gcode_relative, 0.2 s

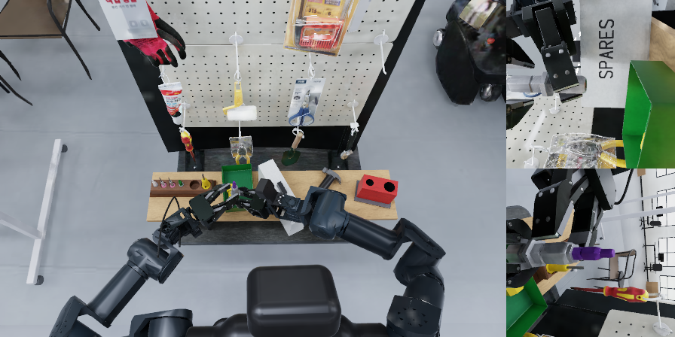R 438 118 275, 38 85 -37, 91 -41 -1, 20. L 430 132 328, 57 -82 1, 82 57 0, 36. Camera 15 48 1322, 44 1 -90, -1 -100 -2

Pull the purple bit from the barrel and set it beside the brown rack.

T1 G91 G1 X0.0 Y0.0 Z0.0 A0.0 B0.0 C0.0 S0.0
T2 G91 G1 X-11.6 Y17.9 Z3.4 A0.1 B-0.2 C0.0 S35.6
